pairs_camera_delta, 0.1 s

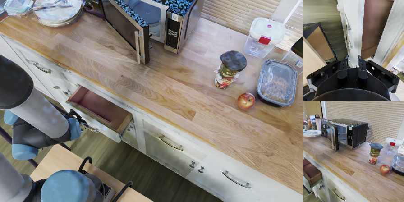R -321 114 978, 57 24 79, 49 -86 -9, 30. Camera 879, 0 -46 -89

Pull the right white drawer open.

position x=+31 y=+0 z=+1 rotation rx=+0.8 ry=+1.1 rz=+11.6 grip=+1
